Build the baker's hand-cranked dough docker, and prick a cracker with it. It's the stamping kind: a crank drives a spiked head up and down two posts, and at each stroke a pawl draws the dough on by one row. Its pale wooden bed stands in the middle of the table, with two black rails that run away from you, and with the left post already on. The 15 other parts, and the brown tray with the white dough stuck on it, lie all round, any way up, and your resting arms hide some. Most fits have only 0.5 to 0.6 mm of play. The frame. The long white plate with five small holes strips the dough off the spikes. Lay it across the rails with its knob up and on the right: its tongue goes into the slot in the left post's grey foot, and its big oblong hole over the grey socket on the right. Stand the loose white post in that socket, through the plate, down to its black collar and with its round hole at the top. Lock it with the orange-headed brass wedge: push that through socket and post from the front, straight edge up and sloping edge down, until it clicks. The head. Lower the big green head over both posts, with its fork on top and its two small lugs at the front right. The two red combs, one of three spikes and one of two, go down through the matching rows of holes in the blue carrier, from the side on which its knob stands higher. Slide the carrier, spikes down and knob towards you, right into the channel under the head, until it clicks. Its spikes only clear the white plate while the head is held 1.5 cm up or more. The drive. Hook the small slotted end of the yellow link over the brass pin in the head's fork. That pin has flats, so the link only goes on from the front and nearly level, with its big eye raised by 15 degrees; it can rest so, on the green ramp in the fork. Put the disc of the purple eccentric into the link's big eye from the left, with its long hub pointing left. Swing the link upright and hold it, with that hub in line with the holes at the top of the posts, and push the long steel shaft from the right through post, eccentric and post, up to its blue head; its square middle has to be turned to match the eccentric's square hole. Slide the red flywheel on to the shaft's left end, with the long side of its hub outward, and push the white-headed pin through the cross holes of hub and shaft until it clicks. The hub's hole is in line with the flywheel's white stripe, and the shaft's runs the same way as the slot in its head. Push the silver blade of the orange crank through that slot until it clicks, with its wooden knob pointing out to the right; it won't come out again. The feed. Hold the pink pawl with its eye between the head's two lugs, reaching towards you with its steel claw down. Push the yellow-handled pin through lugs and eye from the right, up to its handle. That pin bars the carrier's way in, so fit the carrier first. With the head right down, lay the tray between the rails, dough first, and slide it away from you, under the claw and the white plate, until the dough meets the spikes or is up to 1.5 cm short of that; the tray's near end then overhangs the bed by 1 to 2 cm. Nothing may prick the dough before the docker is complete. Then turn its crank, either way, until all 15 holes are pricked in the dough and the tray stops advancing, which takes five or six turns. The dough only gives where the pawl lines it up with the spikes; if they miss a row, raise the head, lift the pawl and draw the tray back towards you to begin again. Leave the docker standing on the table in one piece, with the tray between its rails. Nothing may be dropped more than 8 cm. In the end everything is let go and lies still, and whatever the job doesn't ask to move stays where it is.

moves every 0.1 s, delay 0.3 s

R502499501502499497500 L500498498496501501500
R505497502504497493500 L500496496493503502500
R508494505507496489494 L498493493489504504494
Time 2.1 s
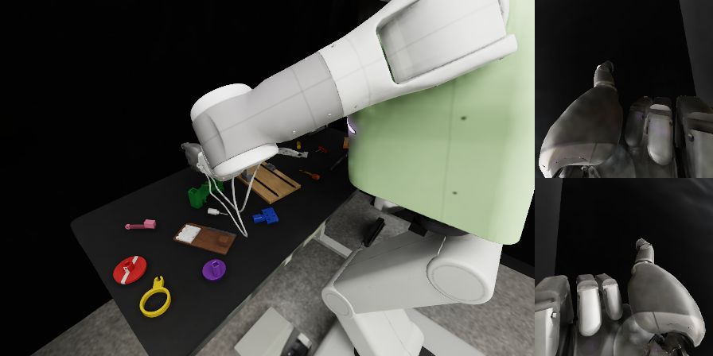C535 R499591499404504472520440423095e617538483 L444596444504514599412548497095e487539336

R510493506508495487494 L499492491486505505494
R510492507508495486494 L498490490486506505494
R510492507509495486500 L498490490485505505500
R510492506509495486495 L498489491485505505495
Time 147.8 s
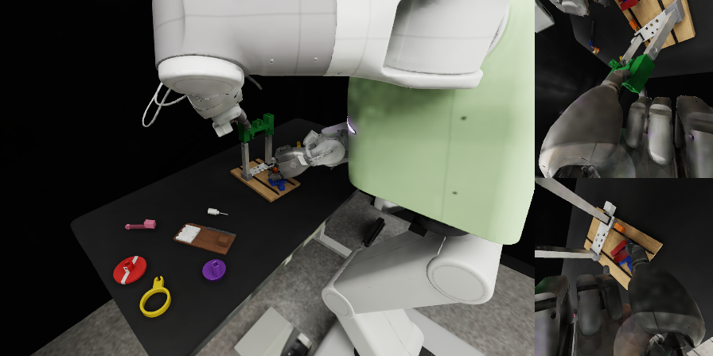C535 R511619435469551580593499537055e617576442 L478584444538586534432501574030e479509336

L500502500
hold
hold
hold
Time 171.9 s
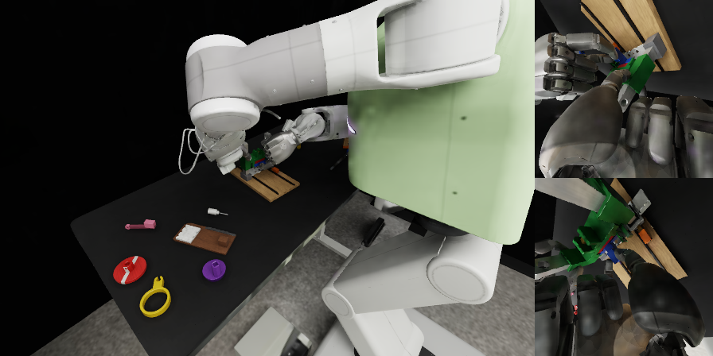C535 R497622447447569549574509567014e613572449 L478613445540584536432501573030e483526346

hold
hold
R500500501500500501514
R500499501500500501511
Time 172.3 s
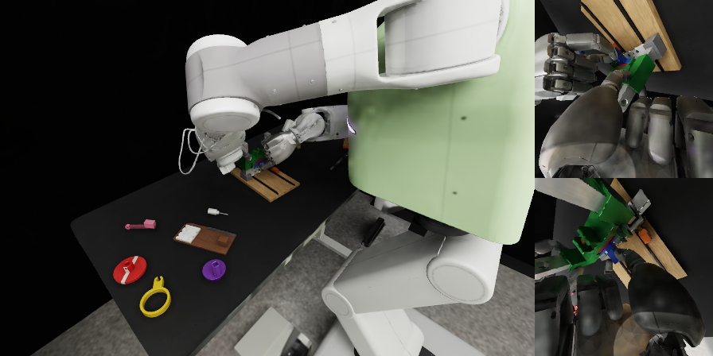C535 R497622447447569549574509567014e613572449 L478613445540584536432501573030e483526346

R500498501500501500514
R501497501500500500510
R502494498500500500505
R504493496
R505491494
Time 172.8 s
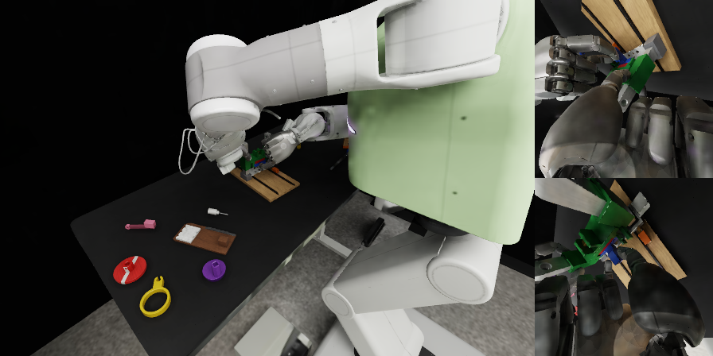C535 R497621448447569549574509566025e614572449 L478613444540584536432501573030e483526346

R507489494
R507487494
R507486494
R505489495
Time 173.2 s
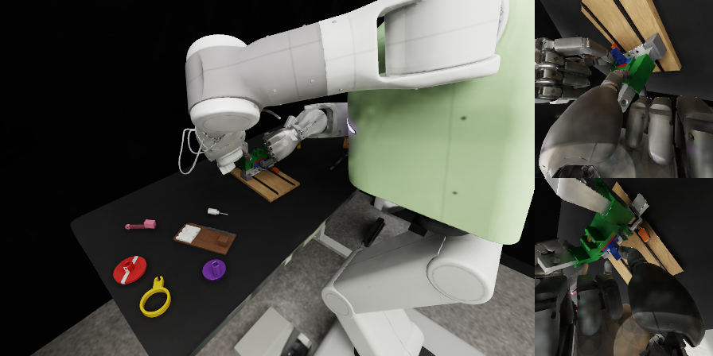C535 R499617446447569550574509566028e615572450 L478613444540584536432501573030e483526346

R503493496
R502497498
hold
hold
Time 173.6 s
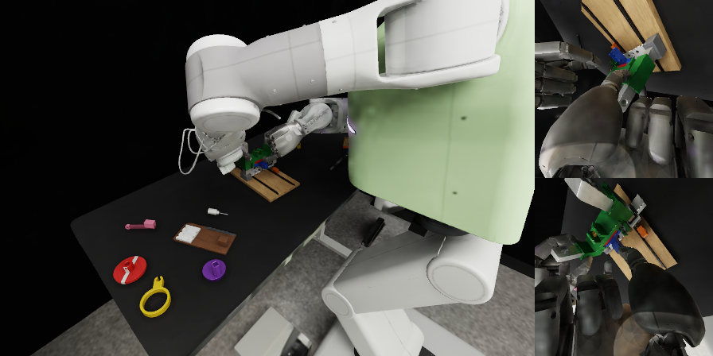C535 R501612444447569550574509566028e618572450 L478613444540584536432501573030e483526346

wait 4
L501501500
L501502500
L501503500
L501504500
L501504500
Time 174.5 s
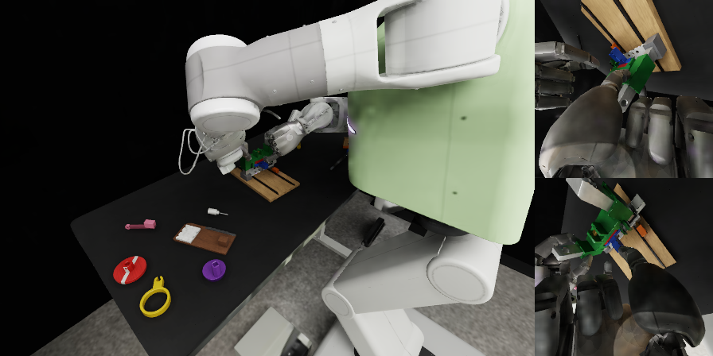C535 R501611444447569549574509566028e618572450 L478614444540584536432501573030e483526346

L501503500501500500490
L501503500
L500504501
L500504501
